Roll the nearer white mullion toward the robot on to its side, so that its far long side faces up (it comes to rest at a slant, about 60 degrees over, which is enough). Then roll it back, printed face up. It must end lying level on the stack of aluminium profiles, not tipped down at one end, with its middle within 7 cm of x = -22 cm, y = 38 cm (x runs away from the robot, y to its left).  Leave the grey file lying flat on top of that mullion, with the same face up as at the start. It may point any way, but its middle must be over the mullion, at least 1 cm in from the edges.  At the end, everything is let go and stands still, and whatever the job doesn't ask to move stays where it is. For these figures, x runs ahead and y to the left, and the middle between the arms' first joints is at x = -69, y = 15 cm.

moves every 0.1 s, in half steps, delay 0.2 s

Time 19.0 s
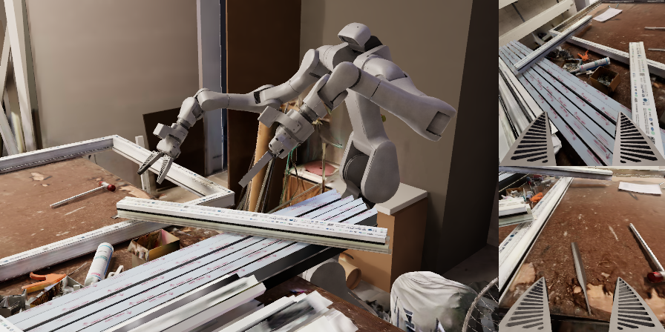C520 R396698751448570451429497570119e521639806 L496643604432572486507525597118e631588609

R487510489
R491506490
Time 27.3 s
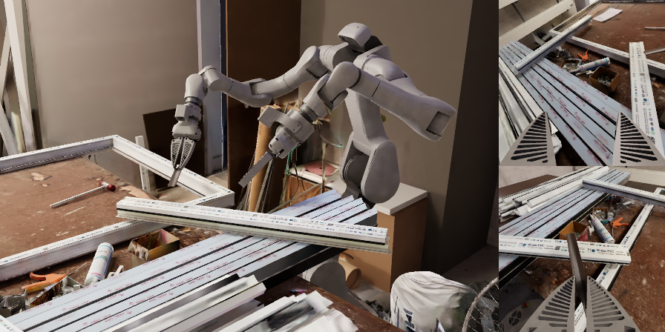C520 R437666698484570430402500522017e511631800 L496643604432572486507525597119e631588609

R533478461497488501490
R546480451499484502490
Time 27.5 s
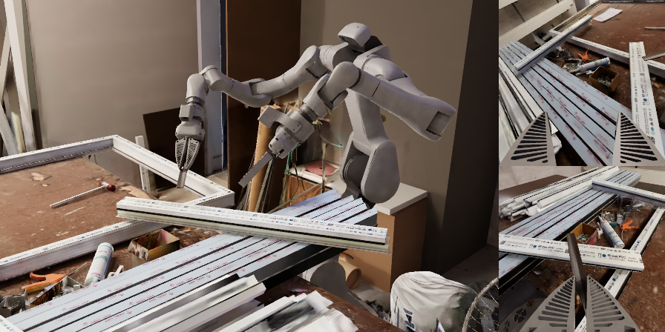C520 R441665694488570429401500517017e511631799 L496643604432572486507525597119e631588609

R556478440499480502490
R533478461497486501490
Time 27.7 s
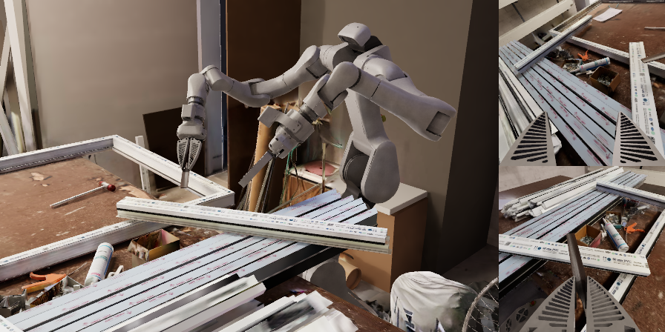C520 R445665690491570429401500512017e510631797 L496643604432572486507525597119e631588609

R531480462497488501490
R543484452497484503490
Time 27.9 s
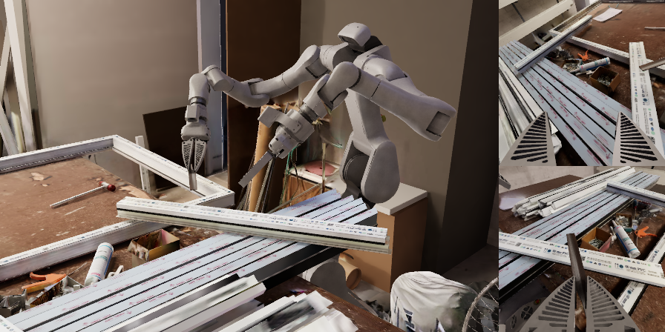C520 R449664686495570429400500508017e509630796 L496643604432572486507525597119e631588609

R556484442497480503490
R533484461497486503490e488486491
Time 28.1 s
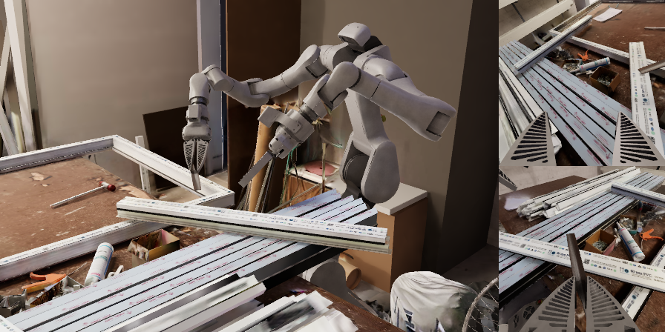C520 R453664682498570428400501503017e509630794 L496643604432572486507525597119e631588609

R533484461497486501490e487484489
R535488455499484504490
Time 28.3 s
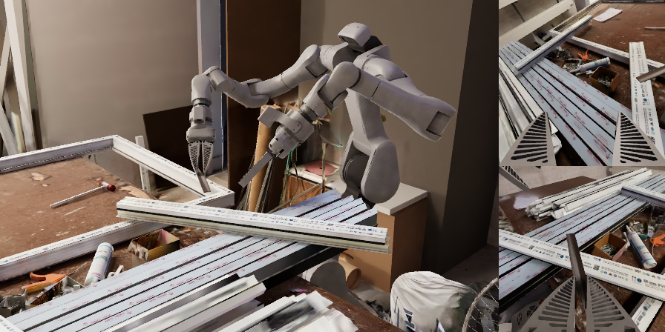C520 R459663677503569428400501497017e508629793 L496643604432572486507525597119e631588609

R553486443497480503490
R532486460497488503490
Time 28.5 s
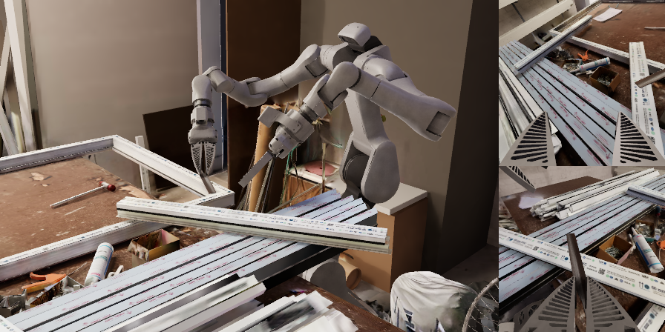C520 R462664674505570429400501493017e507628791 L496643604432572486507525597119e631588609

R531492462497488501490
R543500452499484502490
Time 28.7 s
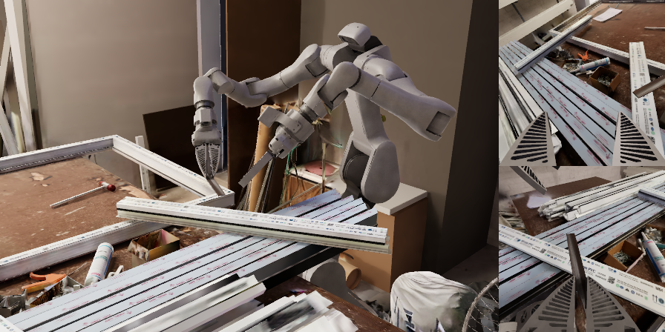C520 R466663670509569428401500489017e507628789 L496643604432572486507525597119e631588609

R556500442497480501490
R553504443497480503490
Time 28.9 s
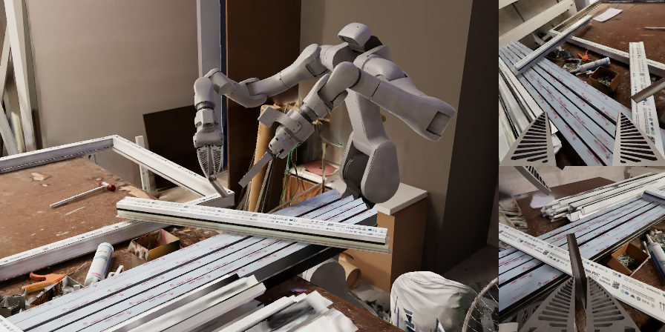C520 R470665666512570429401501484017e507628786 L496643604432572486507525597119e631588609

R552514446497482501490
R551516448497482501490
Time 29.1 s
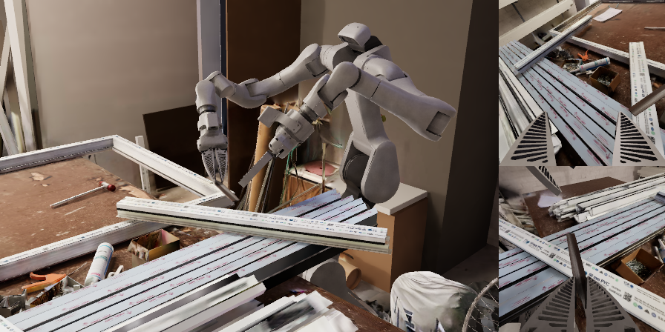C520 R475666661516570430402501478017e507629782 L496643604432572486507525597119e631588609

R530504464497488501490e495490485
R520512475497492501490e496494494
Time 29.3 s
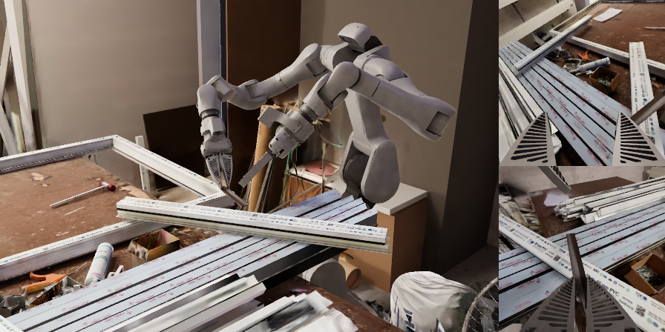C520 R480669656520569431404501473017e507629780 L496643604432572486507525597119e631588609

R507522481497494503490
R513528483497494503490
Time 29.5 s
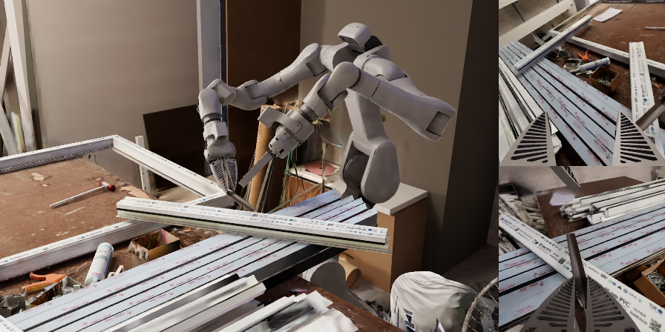C520 R482671654522569431405501470017e507629778 L496643604432572486507525597119e631588609

R514524484
R514520486497496501490
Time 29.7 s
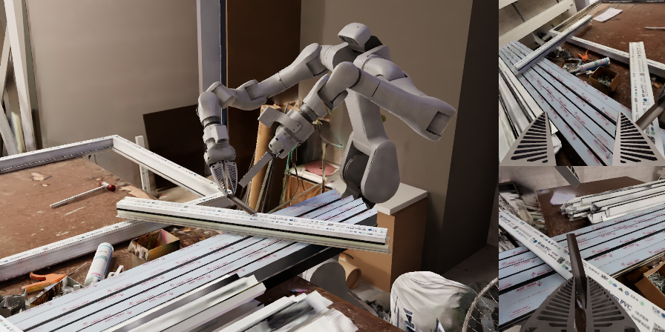C520 R483674653523569431405500469017e507629778 L496643604432572486507525597119e631588609

R510516489
R508512490
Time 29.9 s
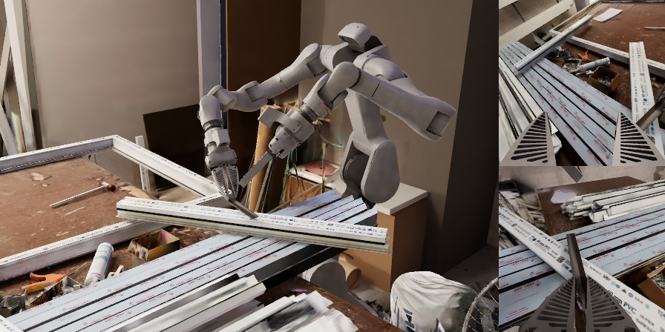C520 R484677652523569431405500468017e508630778 L496643604432572486507525597119e631588609

R507510492
R504508495
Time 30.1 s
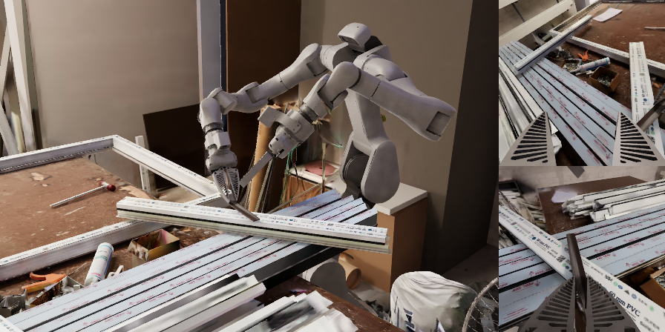C520 R484678651524569431405500468017e509631777 L496643604432572486507525597119e631588609

R503508497e497496501
R502508494
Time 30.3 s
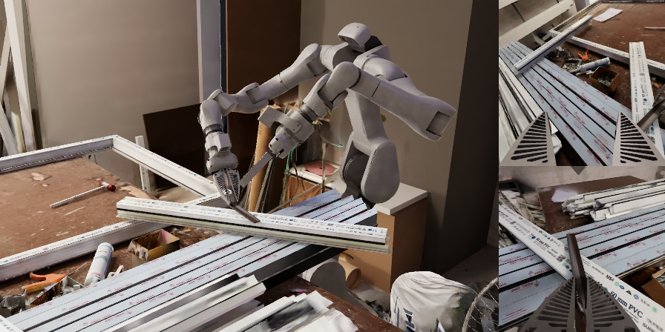C520 R485679651524569431405500468017e509631777 L496643604432572486507525597119e631588609

R498502495
R498498495
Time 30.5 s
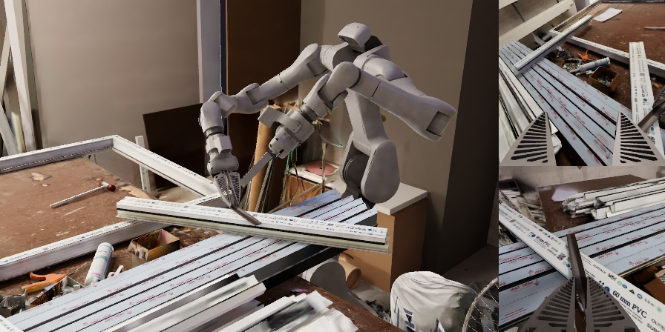C520 R485681651524569432405501467017e509631778 L496643604432572486507525597119e631588609

R499496496
R501496496
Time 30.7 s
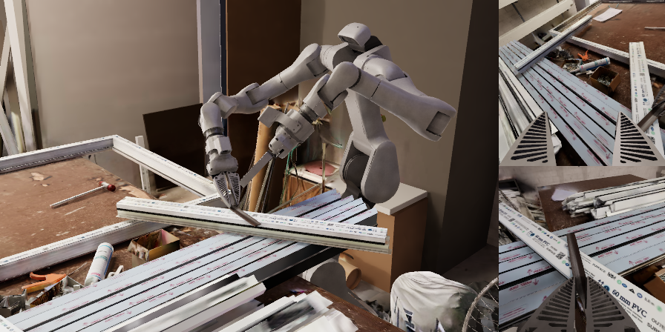C520 R485682651524569431405500467017e509631778 L496643604432572486507525597119e631588609

R501496496
R501496496
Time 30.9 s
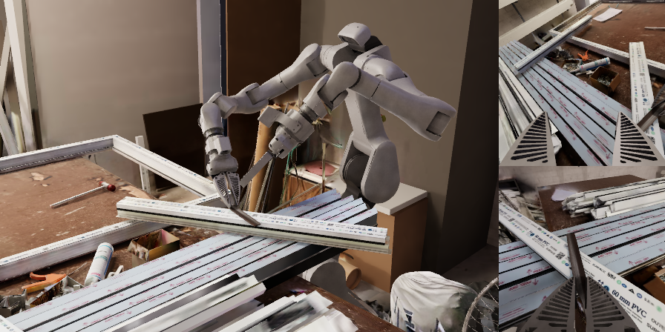C520 R485682651524569431405500467017e509631778 L496643604432572486507525597119e631588609

R501496496
R501496496
R501496498
hold
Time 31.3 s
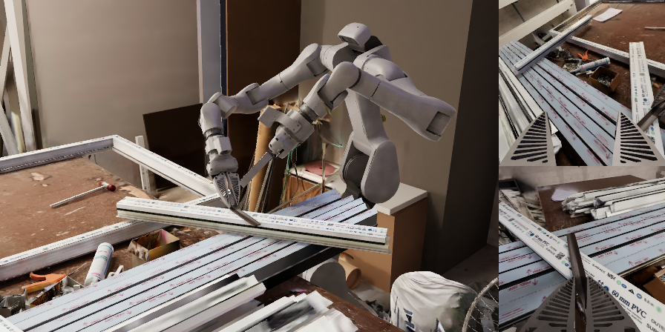C520 R485682651524569431406500467017e509631778 L496643604432572486507525597119e631588609

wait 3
R500498500500498500534
R500498500500498500534
R502500501501500498528
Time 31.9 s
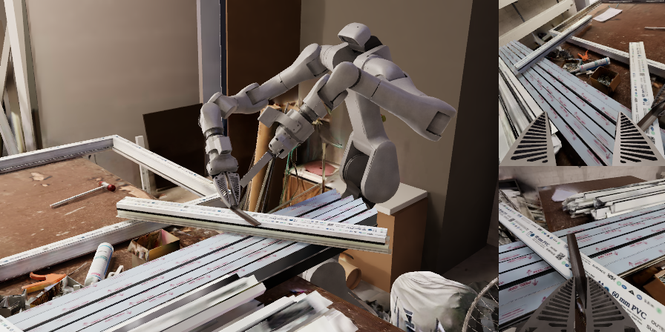C520 R485681651524568431406499467021e509631778 L496643604432572486507525597119e631588609

R502502501501500498506
hold
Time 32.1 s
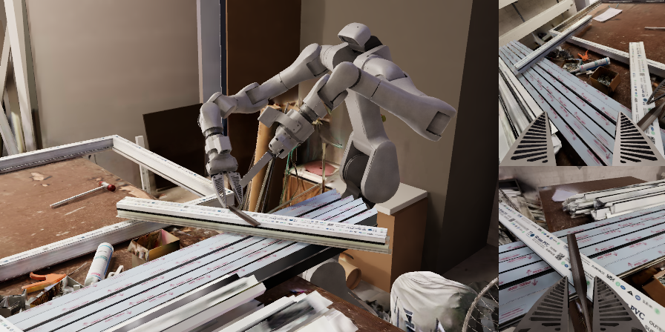C520 R485681651524568431406499467048e509631778 L496643604432572486507525597119e631588609

hold
hold
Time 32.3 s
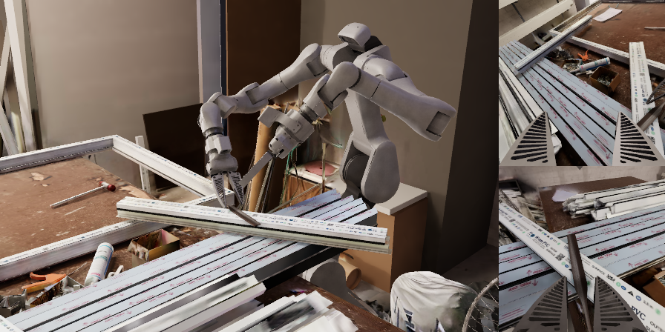C520 R485681651524568431406500467049e509631778 L496643604432572486507525597119e631588609

R499468504
R497436508
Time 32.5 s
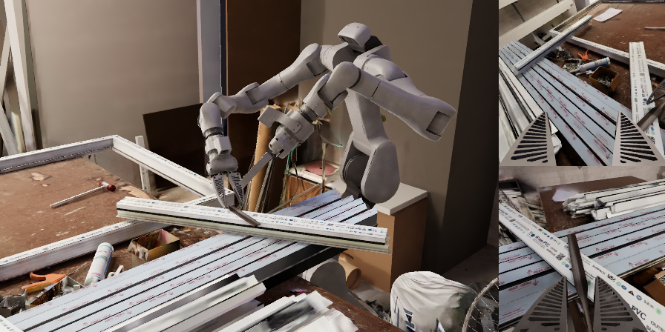C520 R485681651524568431406500467049e509631778 L496643604432572486507525597119e631588609

R489416517
R484420526
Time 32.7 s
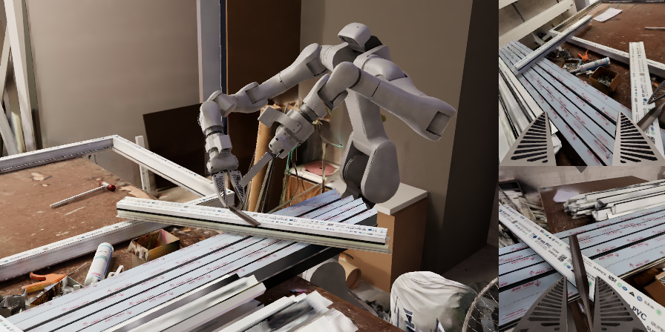C520 R485675651525568431406500466049e507629778 L496643604432572486507525597119e631588609

R478426537
R477430545
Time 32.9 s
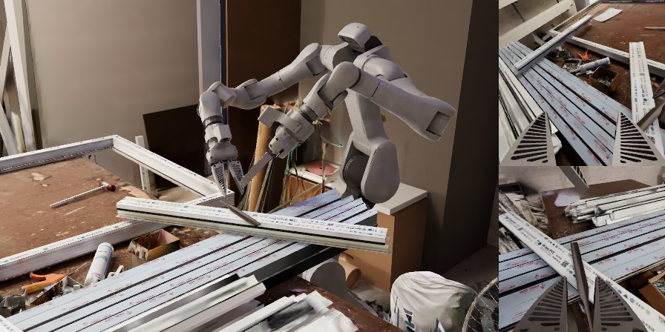C520 R485668653525568431406500466049e505626779 L496643604432572486507525597119e631588609

R483458530
R490486511
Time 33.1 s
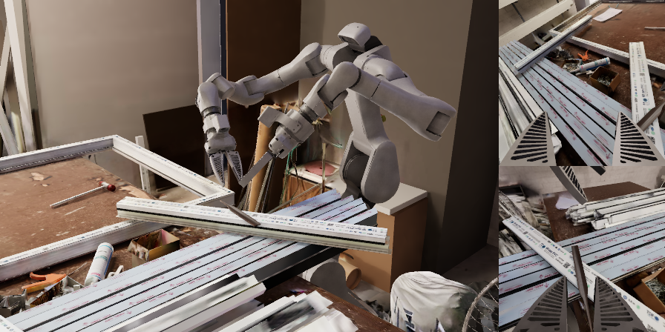C520 R483661658525568431406500466049e503624781 L496643604432572486507525597119e631588609

R497498503
hold
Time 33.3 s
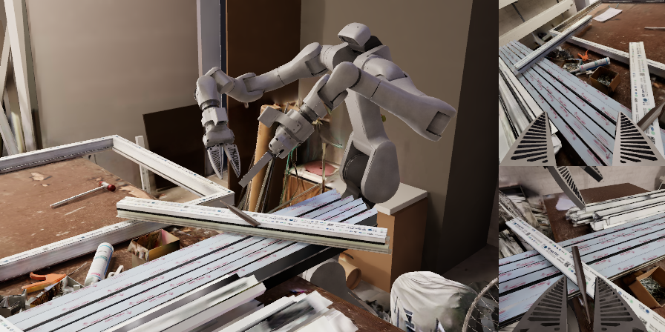C520 R482659659525568431406500466049e503622783 L496643604432572486507525597119e631588609

hold
hold
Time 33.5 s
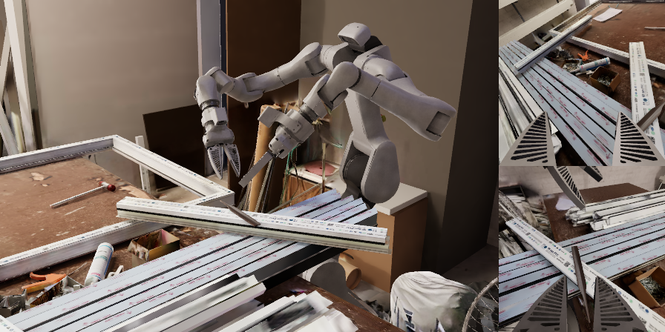C520 R482659659524568431406500466049e503622783 L496643604432572486507525597119e631588609

hold
hold
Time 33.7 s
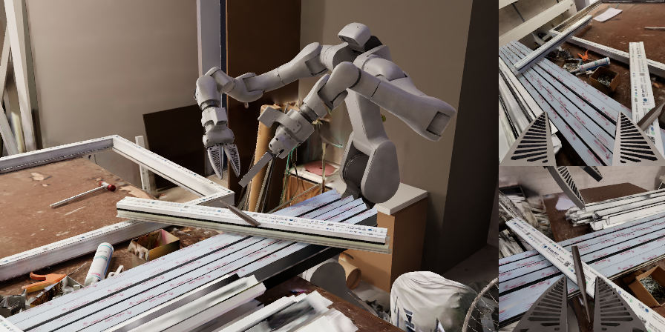C520 R482659659524568431406500466049e503622783 L496643604432572486507525597119e631588609

hold
hold
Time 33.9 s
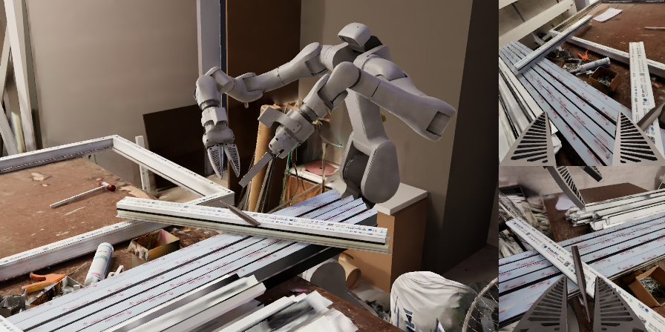C520 R482659659524568431406500466049e503622783 L496643604432572486507525597119e631588609

hold
hold
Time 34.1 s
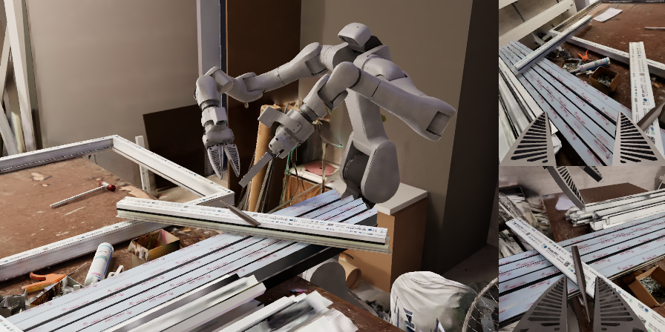C520 R482659659524568431406500466049e503622783 L496643604432572486507525597119e631588609

hold
hold
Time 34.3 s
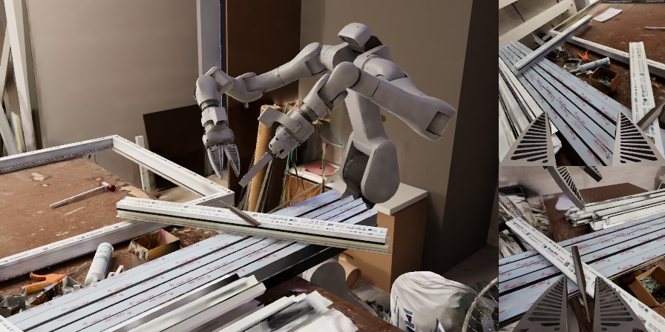C520 R482659659524568431406500466049e503622783 L496643604432572486507525597119e631588609

hold
hold
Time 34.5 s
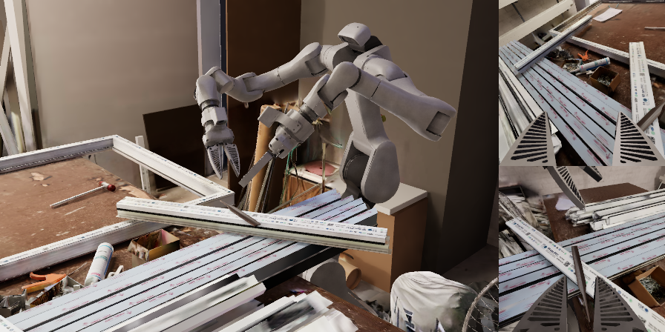C520 R482659659524568431406500466049e503622783 L496643604432572486507525597119e631588609

done
